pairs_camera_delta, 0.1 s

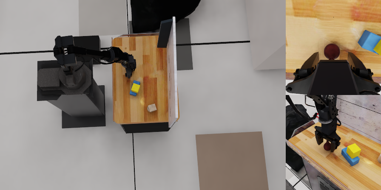R -66 -115 1504, -2 19 98, 9 98 -19, 54. Camera 1489, -1 -19 -98

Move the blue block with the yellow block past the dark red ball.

position x=+8 y=-2 z=-22 rotation rx=+0.4 ry=-0.1 rz=-8.6 grip=+2
